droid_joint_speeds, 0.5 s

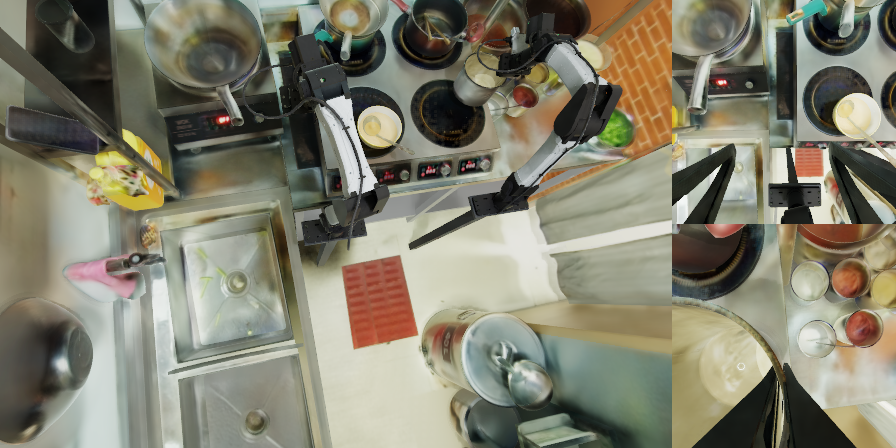R joints -8 107 88 -49 0 -2, 436 -360 472, 38 -5 -92, -11 -99 0, 7. L joints 13 77 98 -83 5 11, 278 345 644, 45 1 -89, 1 -100 0, 98. Camera -212 437 1382, 21 -14 -97, -18 -98 10

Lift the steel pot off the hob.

[0.00, 0.00, 0.01, -0.01, 0.01, 0.00, 1.00, 0.00, 0.00, 0.00, 0.00, 0.00, 0.00, 0.00]
